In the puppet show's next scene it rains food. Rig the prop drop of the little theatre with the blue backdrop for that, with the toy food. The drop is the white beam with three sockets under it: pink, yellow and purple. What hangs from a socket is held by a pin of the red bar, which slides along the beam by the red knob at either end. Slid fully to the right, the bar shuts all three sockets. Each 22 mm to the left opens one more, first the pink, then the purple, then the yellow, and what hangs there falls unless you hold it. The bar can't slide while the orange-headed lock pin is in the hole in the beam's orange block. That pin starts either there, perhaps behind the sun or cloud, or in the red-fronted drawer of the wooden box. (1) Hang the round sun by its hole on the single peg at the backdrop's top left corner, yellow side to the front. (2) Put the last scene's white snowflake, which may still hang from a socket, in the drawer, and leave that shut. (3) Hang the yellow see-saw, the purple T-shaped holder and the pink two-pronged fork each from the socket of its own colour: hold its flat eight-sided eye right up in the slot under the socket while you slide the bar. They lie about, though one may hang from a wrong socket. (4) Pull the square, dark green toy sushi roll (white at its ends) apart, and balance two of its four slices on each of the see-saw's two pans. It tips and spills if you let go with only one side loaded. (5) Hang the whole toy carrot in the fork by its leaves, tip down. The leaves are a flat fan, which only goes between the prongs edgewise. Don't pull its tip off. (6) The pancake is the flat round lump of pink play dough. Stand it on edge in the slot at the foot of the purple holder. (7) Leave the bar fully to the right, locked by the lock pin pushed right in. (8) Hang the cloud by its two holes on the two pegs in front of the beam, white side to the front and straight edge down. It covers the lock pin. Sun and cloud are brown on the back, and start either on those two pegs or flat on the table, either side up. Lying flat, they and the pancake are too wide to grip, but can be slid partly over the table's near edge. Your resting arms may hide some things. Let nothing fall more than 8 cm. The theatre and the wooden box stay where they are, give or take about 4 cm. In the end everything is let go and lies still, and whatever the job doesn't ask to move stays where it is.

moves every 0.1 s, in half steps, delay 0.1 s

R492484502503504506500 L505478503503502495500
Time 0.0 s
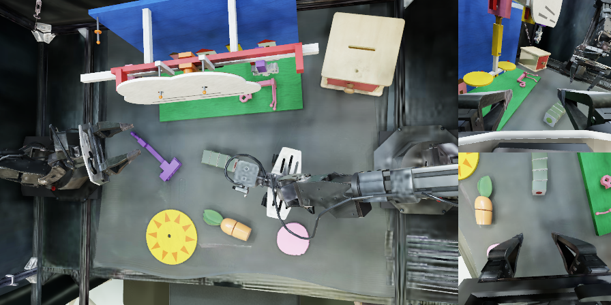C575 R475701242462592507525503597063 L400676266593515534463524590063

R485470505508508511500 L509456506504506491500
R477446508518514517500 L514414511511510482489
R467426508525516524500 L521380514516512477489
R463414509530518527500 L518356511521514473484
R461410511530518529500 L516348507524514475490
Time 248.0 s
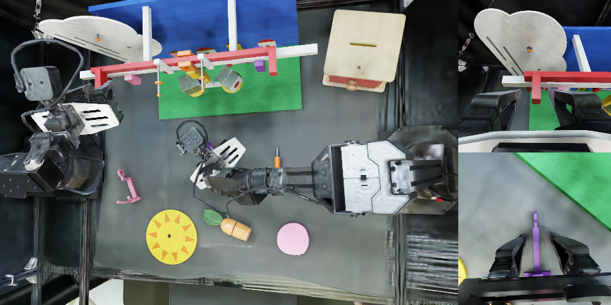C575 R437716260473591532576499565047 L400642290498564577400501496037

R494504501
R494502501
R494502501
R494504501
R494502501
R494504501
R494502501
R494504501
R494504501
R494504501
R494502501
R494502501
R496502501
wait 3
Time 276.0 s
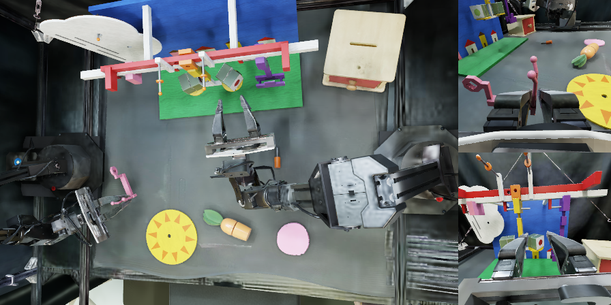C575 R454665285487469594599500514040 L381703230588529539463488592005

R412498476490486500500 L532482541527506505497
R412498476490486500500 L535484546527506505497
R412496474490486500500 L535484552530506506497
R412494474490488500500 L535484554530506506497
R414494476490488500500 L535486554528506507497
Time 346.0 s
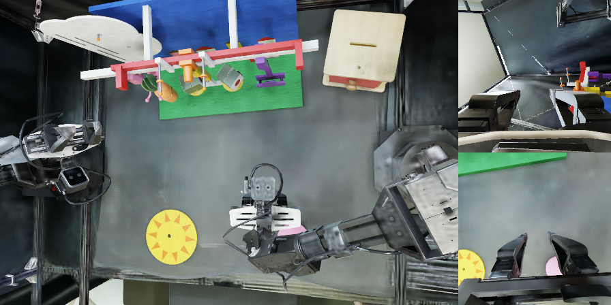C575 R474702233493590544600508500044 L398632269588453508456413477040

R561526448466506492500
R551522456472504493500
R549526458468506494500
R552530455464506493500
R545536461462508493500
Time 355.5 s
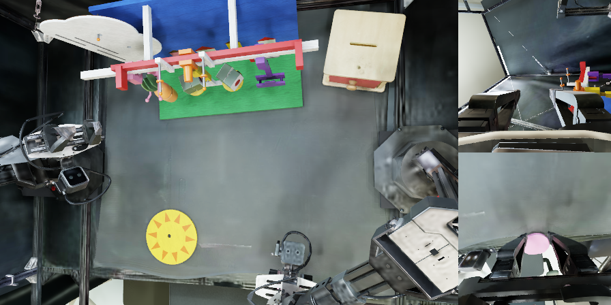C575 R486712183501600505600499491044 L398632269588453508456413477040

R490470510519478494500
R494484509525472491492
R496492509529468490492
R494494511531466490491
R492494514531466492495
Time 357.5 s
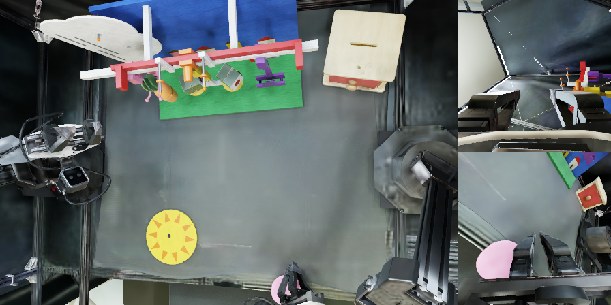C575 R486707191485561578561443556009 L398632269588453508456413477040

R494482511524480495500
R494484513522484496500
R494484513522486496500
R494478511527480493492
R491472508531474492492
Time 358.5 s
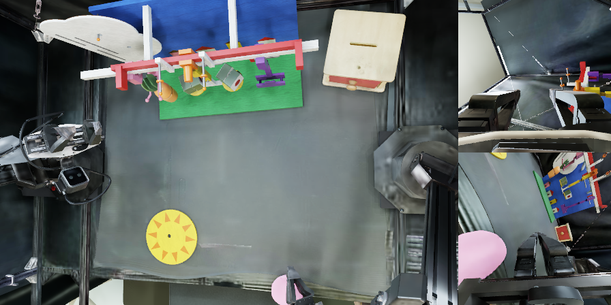C575 R485699190459532586528415545000 L398632269588453508456413477040

R488450492533470494500
R490450490533470494500
R490448490531470494500
R490452490531472494500
R490458490531472494500
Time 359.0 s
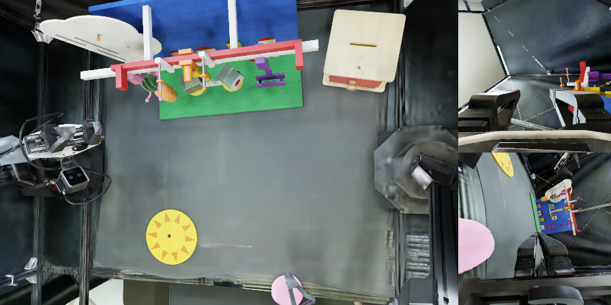C575 R484693188441514579511404525000 L398632269588453508456413477040

R492464489531472494500
R492470489531470494500
R493488485526476495500
R492504481522480496500
R492520471512488500500
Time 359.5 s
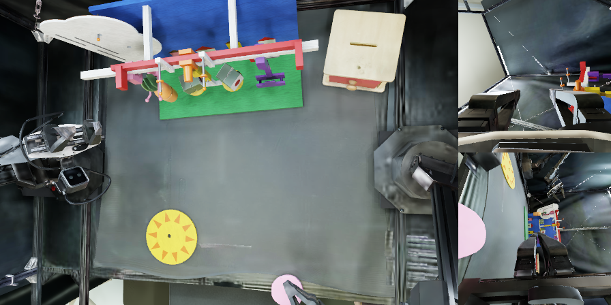C575 R483690183425502567500400503000 L398632269588453508456413477040

R492534461506494501500
R493540454
R495542454
R497542454
R495542454
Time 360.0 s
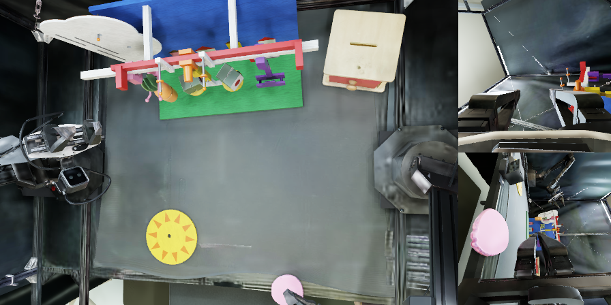C575 R483701174423500564499400499000 L398632269588453508456413477040

R496528448
R496514446
R496500460
R495496462497502505514
R493492465497502505506
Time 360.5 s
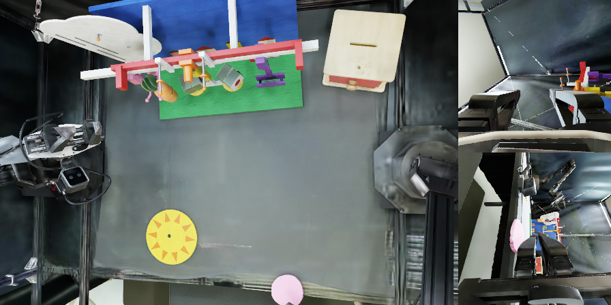C575 R483707164424501564498400499003 L398632269588453508456413477040

R494490467497502505500
R495488473497500505500
R495486483497500505500
R494490489497500505510
R494496491497502505510
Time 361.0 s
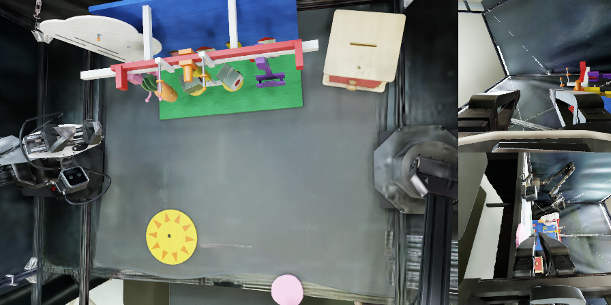C575 R483708159424501564498400499005 L398632269588453508456413477040

R494498489497502505506
R494498491
R494498491
R493494493
R493490495
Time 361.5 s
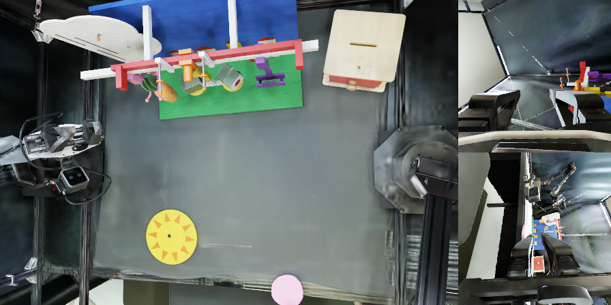C575 R483711158424501565498400500012 L398632269588453508456413477040

R493484497
R494484499
R493482497
R493482497
R494484499
R494484499
R494484499
R494484499
R494484499
R494486499
R496488499
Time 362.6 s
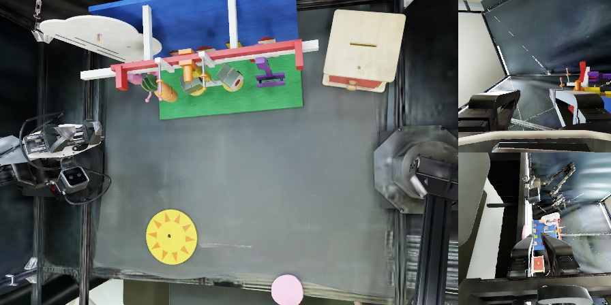C575 R483710157424500565499400499012 L398632269588453508456413477040

R496490499
R496490501
R496490501
R496490501
R496492501
R496490501
R496492501
R496492501
R496492501
R496492501
R498494500
R498496500
hold
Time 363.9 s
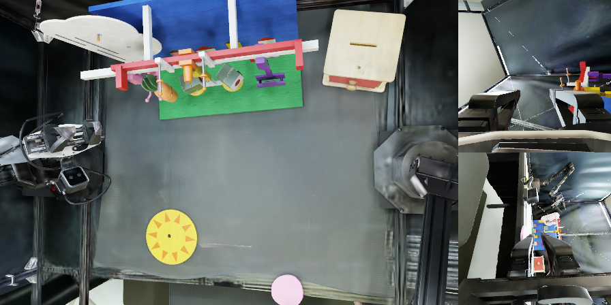C575 R482710157424500565500400500012 L398632269588453508456413477040

R498512500500500500516
R500522500500500500516
R500528500500500500510
R500536502
R501536504502500500510
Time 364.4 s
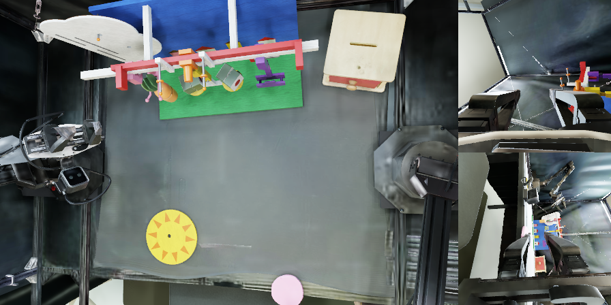C575 R482710156424500565501400502028 L398632269588453508456413477040

R501536504504500497510
R501534504504500497506
R500534502
R501530504
R501524504
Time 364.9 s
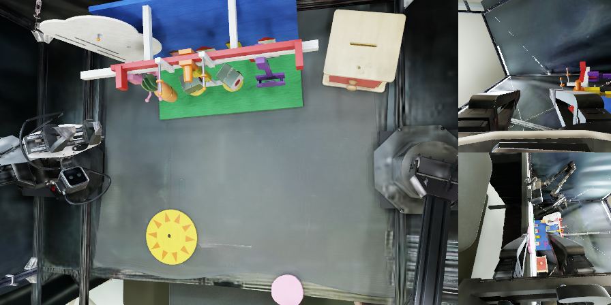C575 R482714156424500565501400502038 L398632269588453508456413477040

R501522506
R501522506
R501520506
R501520506
R501520506
R501520506
R501520506
R501520506
R501520506
R501518506
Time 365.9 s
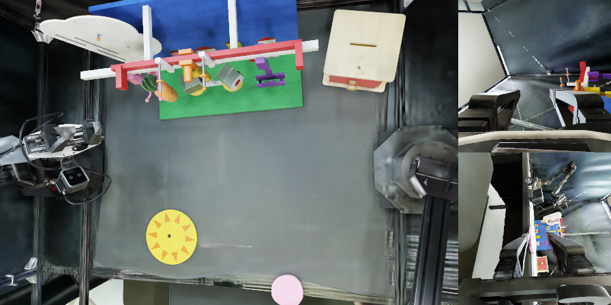C575 R482715156424500565501400502038 L398632269588453508456413477040

R501514504
R500508502
R500508502
R500506502
R500506502
R500506502
R500506502
R500506502
R500504502
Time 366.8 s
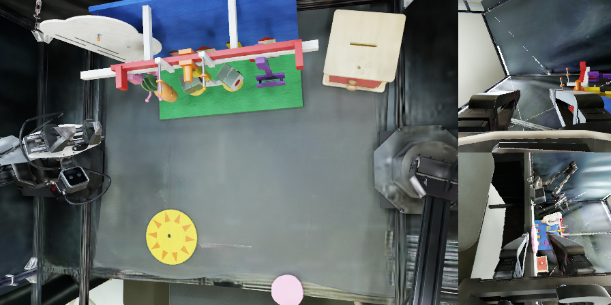C575 R482717157424500565500400501038 L398632269588453508456413477040

hold
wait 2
R495496507
R492492514
R494492523
R497486527
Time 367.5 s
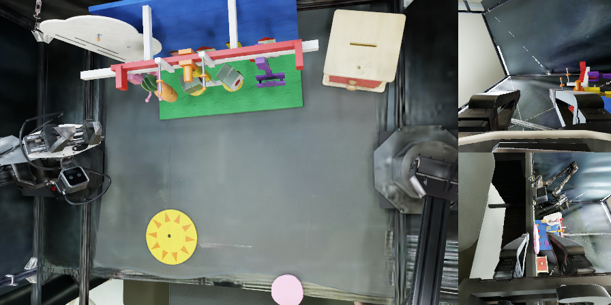C575 R482718159424500565500400500038 L398632269588453508456413477040

R505484524
R508486521
R511488516
R508488511
R508490509
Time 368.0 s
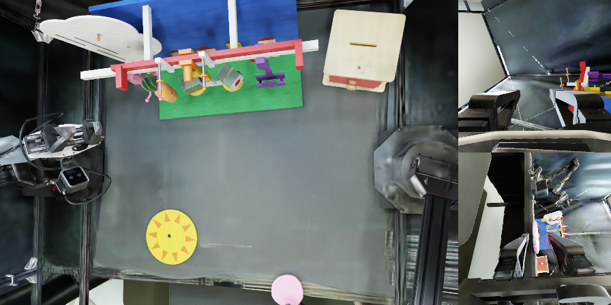C575 R482717164424500565500400500038 L398632269588453508456413477040

R510488508
R512488508
R509490502
R506494497
R506494497
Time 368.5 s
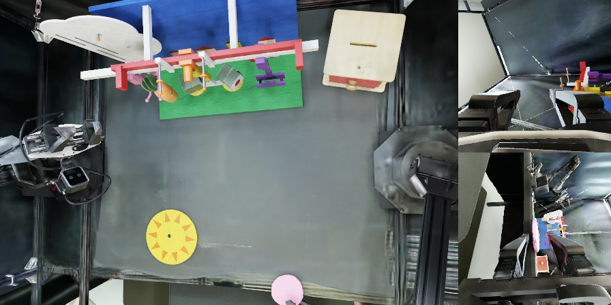C575 R483717166424500565500400500038 L398632269588453508456413477040

R506494497
R506494497
R506494497
R506494497
R506494497
R503494495
R502496498
R500496498
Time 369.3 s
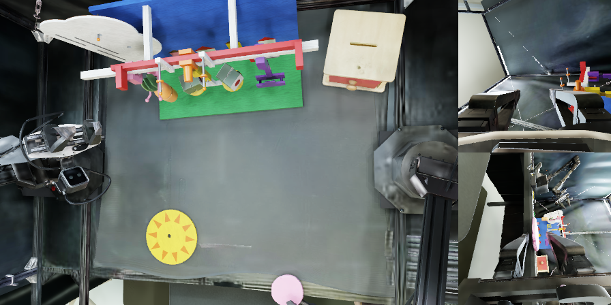C575 R484717166424500565500400501038 L398632269588453508456413477040

R500496498
R500496498
R500496498
R500496498
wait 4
R500500498500500500463
R500500498500500500463
R502500500500500500476
R502500500500500500494
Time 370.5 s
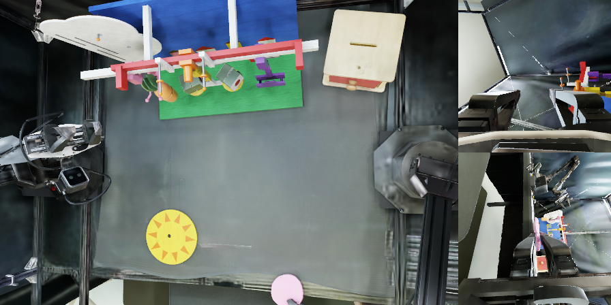C575 R484717166424500565500400501007 L398632269588453508456413477040

R500500500500500500494
R500500500500500500495
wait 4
R500476502
R501454504
R500438510
R499434518
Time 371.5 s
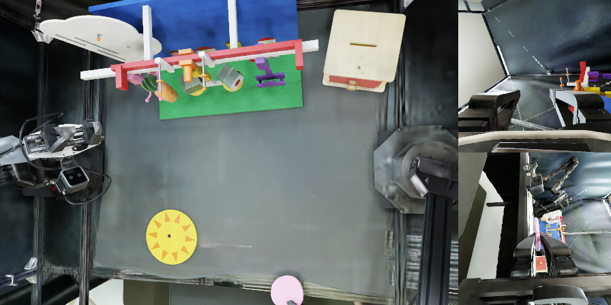C575 R484712166424500565500400501006 L398632269588453508456413477040

R498444533
R497452545
R496456552
R494452552
R492452554
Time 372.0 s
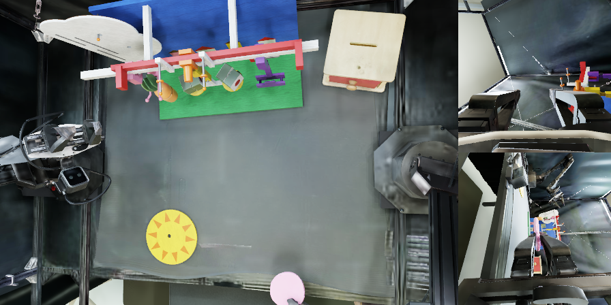C575 R485700173423500564500400501006 L398632269588453508456413477040

R494450552
R494452556498500498495
R495452558
R493450571485496499495
R491450581477494498495
